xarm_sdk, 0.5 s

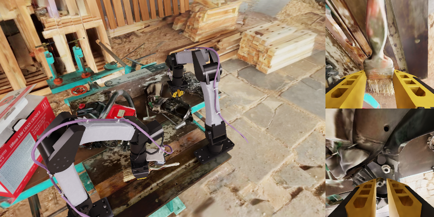R 385 -348 71, 3 -1 -100, -23 -97 1, 16. L 43 48 75, 0 0 -100, -94 33 -1, 46. Camera -432 224 837, 65 -38 -66, -51 -86 0
right.set_servo_cartesian([384.6, -348.3, 71.1, 179.7, -1.8, -13.4])
right.set_gripper_position(147)
left.set_servo_cartesian([43.5, 48.2, 74.8, -179.7, -0.1, -109.5])
left.set_gripper_position(419)

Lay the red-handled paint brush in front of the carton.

right.set_servo_cartesian([341.6, -343.4, 88.3, 179.8, -2.7, -13.4])
right.set_gripper_position(0)
left.set_servo_cartesian([76.3, 110.8, 86.7, -180.6, 0.5, -108.1])
left.set_gripper_position(0)
